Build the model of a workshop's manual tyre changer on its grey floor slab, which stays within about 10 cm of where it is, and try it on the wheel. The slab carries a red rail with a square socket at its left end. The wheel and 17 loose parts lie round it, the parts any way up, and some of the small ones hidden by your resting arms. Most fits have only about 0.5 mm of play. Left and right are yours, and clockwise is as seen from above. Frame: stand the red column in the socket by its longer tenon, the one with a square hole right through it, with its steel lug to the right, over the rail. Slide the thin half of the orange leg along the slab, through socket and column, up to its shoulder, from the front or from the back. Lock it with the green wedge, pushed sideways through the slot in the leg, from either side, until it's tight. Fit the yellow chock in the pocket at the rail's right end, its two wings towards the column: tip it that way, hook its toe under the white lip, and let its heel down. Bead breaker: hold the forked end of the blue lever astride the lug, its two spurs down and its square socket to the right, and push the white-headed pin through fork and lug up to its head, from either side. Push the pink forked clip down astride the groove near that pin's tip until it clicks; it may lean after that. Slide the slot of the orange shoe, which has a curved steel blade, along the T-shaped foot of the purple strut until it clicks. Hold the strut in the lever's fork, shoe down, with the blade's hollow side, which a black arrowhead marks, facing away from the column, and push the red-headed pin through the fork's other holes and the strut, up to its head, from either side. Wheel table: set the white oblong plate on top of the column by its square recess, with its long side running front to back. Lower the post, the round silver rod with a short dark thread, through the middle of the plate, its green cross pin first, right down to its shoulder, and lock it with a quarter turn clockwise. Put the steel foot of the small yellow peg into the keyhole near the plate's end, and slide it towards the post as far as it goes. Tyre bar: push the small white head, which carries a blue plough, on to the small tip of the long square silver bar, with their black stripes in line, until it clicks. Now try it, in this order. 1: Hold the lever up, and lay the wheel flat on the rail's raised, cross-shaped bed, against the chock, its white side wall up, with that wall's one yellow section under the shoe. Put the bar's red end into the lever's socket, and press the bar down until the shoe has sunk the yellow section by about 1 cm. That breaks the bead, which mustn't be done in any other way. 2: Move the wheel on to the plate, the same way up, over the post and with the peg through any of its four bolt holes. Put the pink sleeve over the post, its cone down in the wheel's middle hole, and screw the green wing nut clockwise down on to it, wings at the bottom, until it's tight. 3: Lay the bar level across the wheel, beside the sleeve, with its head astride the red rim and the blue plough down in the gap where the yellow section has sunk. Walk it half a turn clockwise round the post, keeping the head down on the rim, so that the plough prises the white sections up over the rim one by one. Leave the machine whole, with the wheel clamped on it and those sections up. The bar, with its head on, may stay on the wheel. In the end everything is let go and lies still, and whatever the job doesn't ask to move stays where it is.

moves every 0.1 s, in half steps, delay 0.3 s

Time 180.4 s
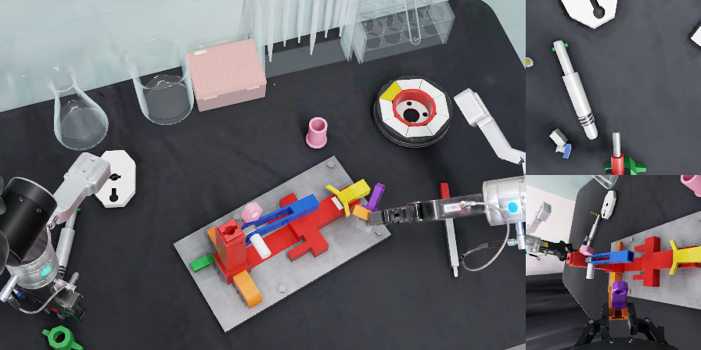C564 R539736349410543505542583536022e639685281 L431757323495600493592502461013e417647265

R454536447544514469490 L504472528529550500490
R451540442544514469490 L514476532529552500490
R445542441543514470490 L521480533529552498490e470514457
R439544440543514472490 L525482534529552498490e469528456
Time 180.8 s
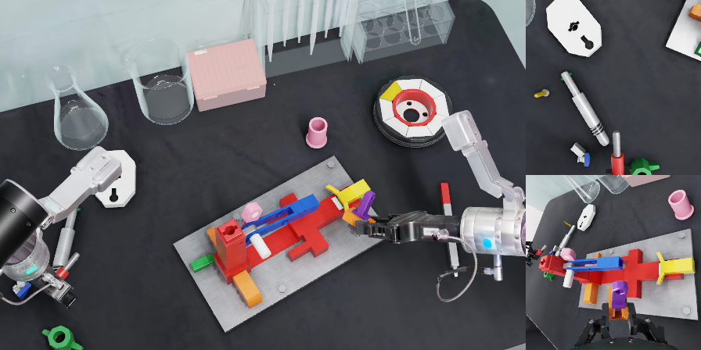C564 R535741347422555530562560550022e643683277 L429750329495599510579510439013e414642260

R433546442543514472490 L539490535529550496490
R430546444541514472490 L543492536529552498490
R436540464527510479490 L547494539529552500490
R447536482515506487490 L549496539529550500490e493532494
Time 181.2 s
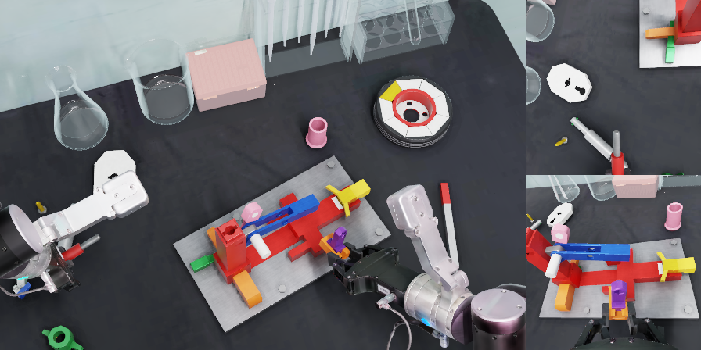C564 R525750338445555563581517556022e636695275 L436745339506593535545529415013e410643253

R467522509510504494490 L557500541529552500490e495540503
R474514515 L561502542528550496490
R483508523 L566504545529550498490
R482506525 L571504548531550500490
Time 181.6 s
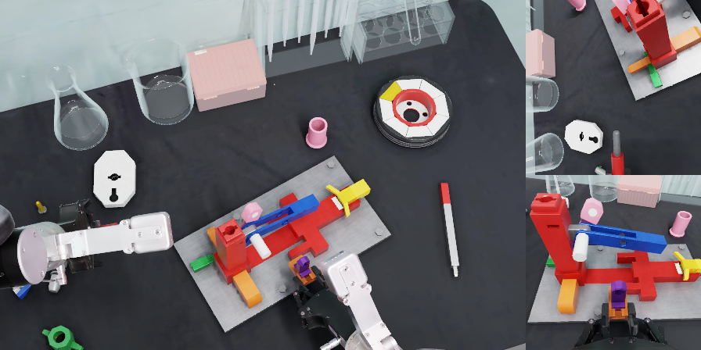C564 R515757334455550574586500552022e623709276 L448743348524584549509548413013e409646253

R482506525 L580506548529552500490
R482506525 L584508549529552500490
R483506523 L590512548529552500490e547550557
R485508523 L597514545529552500490e559556560
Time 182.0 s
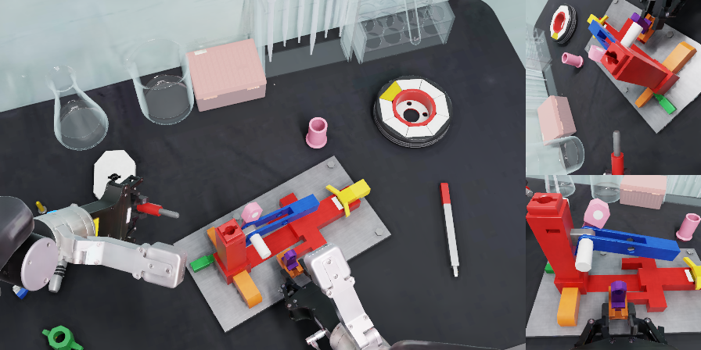C564 R512759339455550574586500552022e619711277 L464742358545572553478567429013e414653260

R488504520 L603516543529550498490
R490502518 L608518538529548500490
R490500516 L588518519515528499490
R493502515 L569514503504508499490
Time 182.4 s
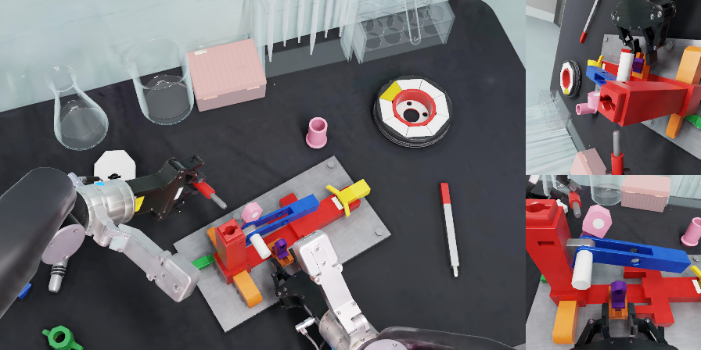C564 R509760343455550574586500552022e615712279 L484743367565560546455580460013e424660272

R493502515e491506496 L533506499
R493502515 L513502499
R493502513
R493504513
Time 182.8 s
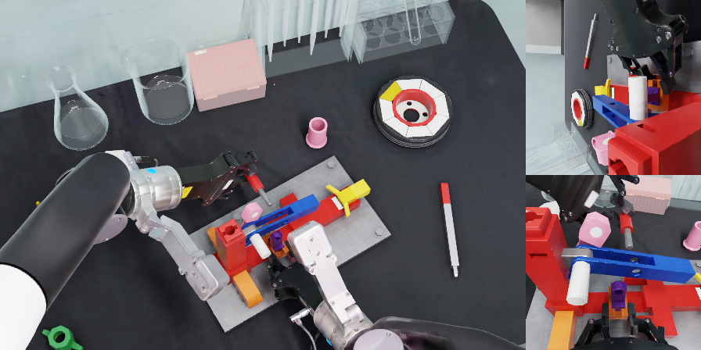C564 R507760347455550574586499552022e613712280 L499746369571557541451582472013e433666278

R494500509
R497500503
hold
hold
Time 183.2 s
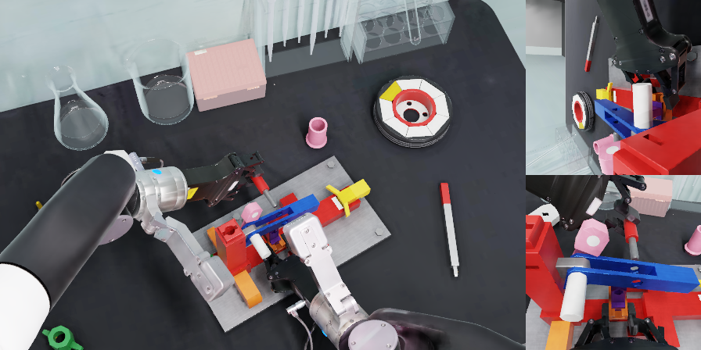C564 R506761349455550575586499552022e612713280 L499746369571557541451582472013e434666279

hold
R503500503
R507500504498500500490
R513500505
R511498506498500500490
R513498507
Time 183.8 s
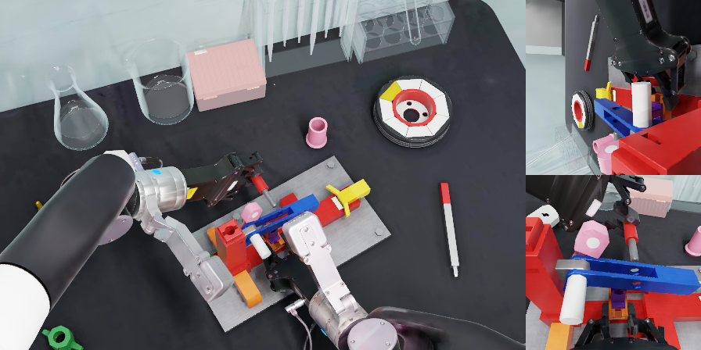C564 R507761349455550574586500552022e612713280 L499746369571557541451582471013e434666279

R513498507498500498490
R507496504
R502492500
R500492500
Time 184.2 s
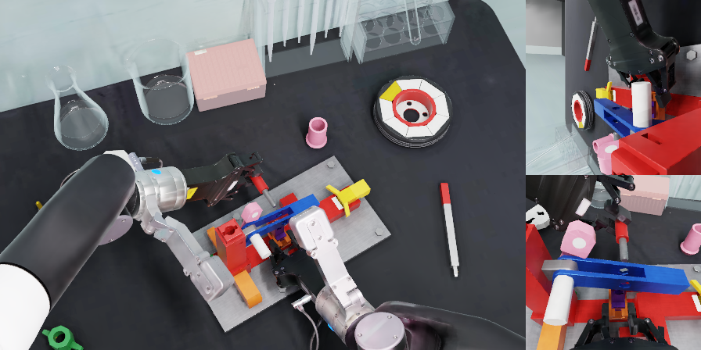C564 R509761350456552573586500552022e614712281 L499746369571557542451582471013e434666279

R502496500
R502496502
R502494500
R502492500
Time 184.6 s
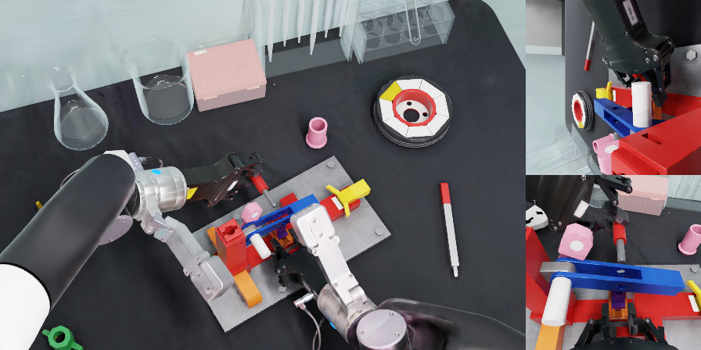C564 R509760350456552573586500552022e614711281 L499746369571557542451582471013e434666279

R502492500
R502490502
R502488502
R502486502
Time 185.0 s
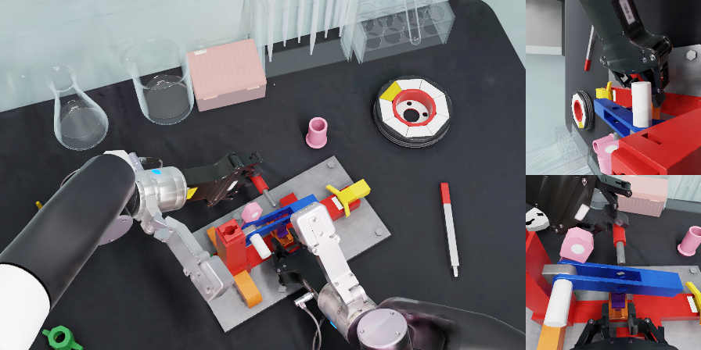C564 R509759350456552573586500552022e614711281 L499746369571557542451582471013e434666279

R502486502
R500490500
R500494500
R502496500
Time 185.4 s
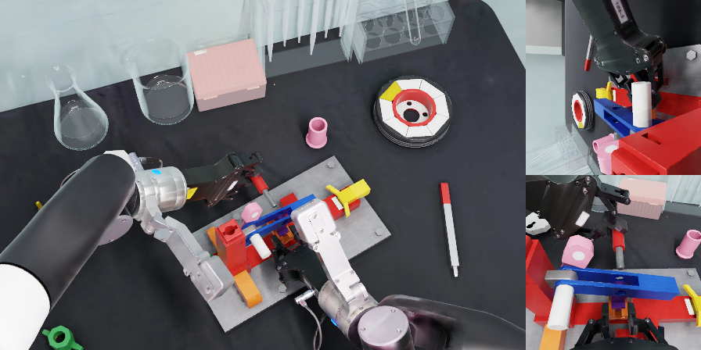C564 R509756350456552573586500552022e615711281 L499746369571557542451582471013e434666279

R502494502
R502494502
R502496500
hold
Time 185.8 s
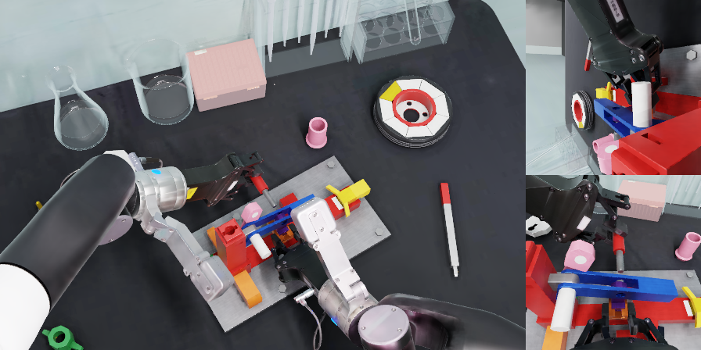C564 R509755350456552573586500552022e615710282 L499746369571557542451582471013e434666279

hold
hold
hold
hold
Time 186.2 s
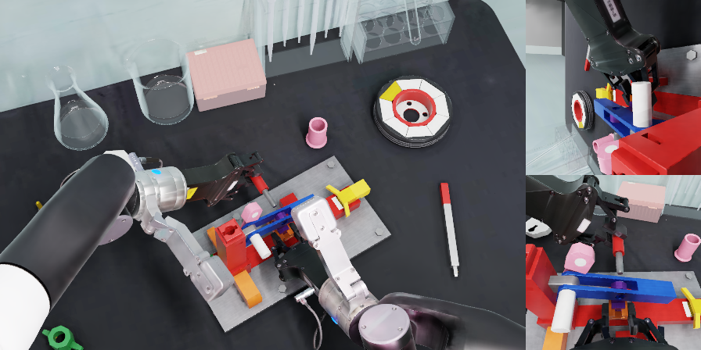C564 R510755350456552573586500552022e615710282 L499746369571557542451582471013e434666279

hold
L498500498498500500490
L498502498496500499490
L501500496
L503500495
L506500491
L502498492
L501498494
